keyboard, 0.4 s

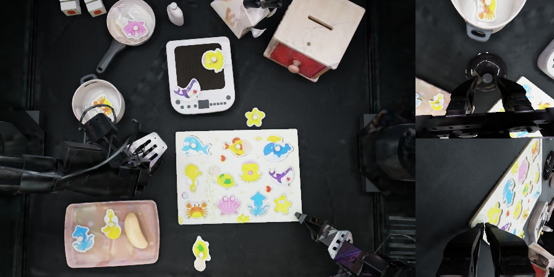R 230 653 -142, -63 67 39, -57 -74 37, 0. L -152 643 1, -15 97 19, 77 0 63, 35. Camera 677, 2 100 7, 100 -2 0

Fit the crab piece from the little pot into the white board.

L> a6 r28 w5 k1 e3
